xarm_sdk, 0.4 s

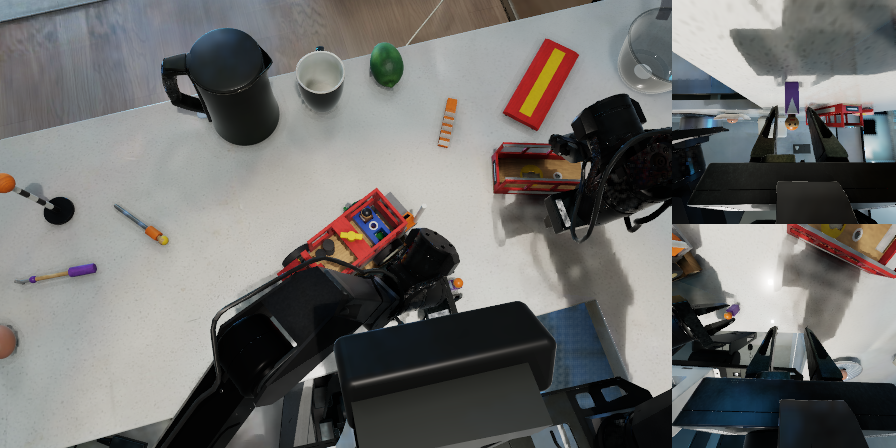R 287 -313 172, 1 0 -100, 6 -100 0, 34. L 237 -166 40, 6 -67 -74, 100 7 1, 35. Camera 169 52 816, 26 -5 -96, -18 -98 0
right.set_servo_cartesian([287.1, -313.1, 171.8, -179.9, -0.6, 3.4])
right.set_gripper_position(289)
left.set_servo_cartesian([237.2, -166.2, 39.8, 179.0, 42.5, 93.3])
left.set_gripper_position(293)

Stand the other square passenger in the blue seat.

right.set_servo_cartesian([264.6, -254.9, 140.2, -179.7, 0.0, 4.5])
left.set_servo_cartesian([234.6, -150.3, 55.8, 179.2, 42.6, 93.2])
left.set_gripper_position(301)
